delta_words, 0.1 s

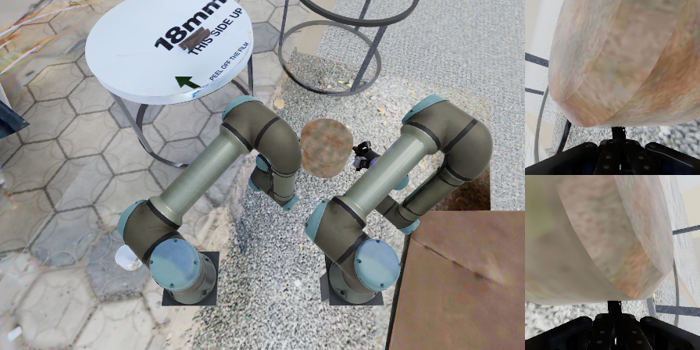R 439 1130 741, -25 53 81, 10 -82 57, 0. L 178 1139 787, 50 54 68, -10 81 -57, 0. Camera 1236, 1 88 47, 100 -2 0

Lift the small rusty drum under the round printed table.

R left 6 up 9 away 1 ccw 1 open 1 L right 8 up 13 near 1 cw 1 tipright 1 open 1
